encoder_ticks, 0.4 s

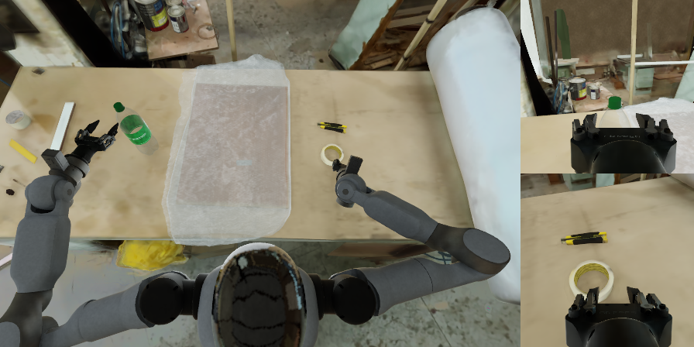R joints -146 -17 92 123 123 -4 63, 514 -359 80, 67 -23 -70, -33 -95 0, 47. L joints 144 -21 -116 -105 -83 24 14, 532 521 321, 96 -15 -25, -16 -99 0, 67. Camera 18 4 1076, 40 -1 -92, 1 -100 1
382,1859,3096,3453,3445,2007,2765,47,3688,1811,733,851,1100,2324,2204,67

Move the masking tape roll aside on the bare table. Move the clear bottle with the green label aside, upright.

379,1841,3100,3444,3459,2019,2773,47,3715,1820,714,850,1081,2313,2185,66
